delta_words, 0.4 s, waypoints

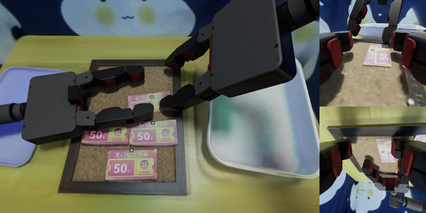R 22 392 269, -54 82 18, -13 14 -98, 106. L -53 384 237, 97 8 23, 22 4 -97, 106. Camera 432, -2 90 44, 100 2 0

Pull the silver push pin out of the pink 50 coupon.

R left 1 up 1 tipaway 0 L right 10 down 18 near 2 tipaway 0 close 49
